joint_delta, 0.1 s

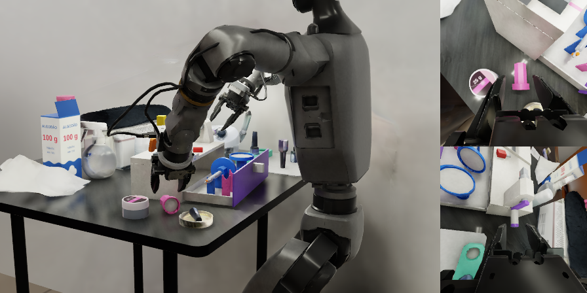R joints -59 -71 75 31 32 -41 48, 328 -166 121, 30 65 -70, 86 13 49, 34. L joints -60 97 -94 -22 -71 11 -7, 241 197 49, 45 -37 -81, -67 -74 -3, 44. Camera -322 1008 340, 47 -86 -21, -88 -48 1

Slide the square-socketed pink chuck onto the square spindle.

R500500500500500500500499 L513470497520504490515501
